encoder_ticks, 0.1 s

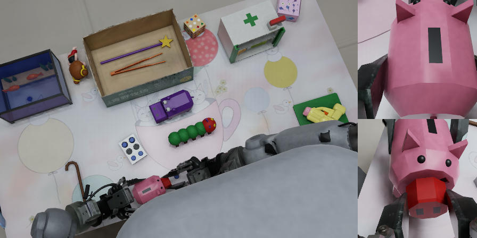R joints -40 50 -64 77 -4 22 0, 185 39 56, 6 85 -52, 93 13 33, 34. L joints 85 -63 -18 -82 15 -22 55, 179 101 55, 10 -78 -61, -99 -14 1, 66. Camera 99 33 1221, 21 -7 -97, -31 -95 0
1595,2622,1322,2927,2006,2297,2049,34,3010,1330,1845,1114,2220,1798,2677,66

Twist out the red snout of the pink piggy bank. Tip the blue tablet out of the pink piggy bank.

1618,2622,1327,2929,2095,2289,1958,0,3010,1331,1844,1115,2219,1797,2677,26
